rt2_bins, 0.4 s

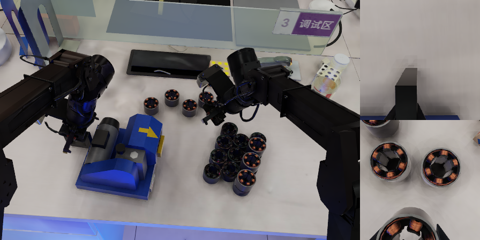R 494 -138 60, 36 29 -89, 62 -78 0, 43. L 421 213 60, 6 31 -95, 98 -18 0, 14. Camera 3 -2 715, 58 -5 -82, -3 -100 4

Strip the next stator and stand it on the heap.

0 67 164 130 130 128 215 174 128 128 128 128 128 128 255
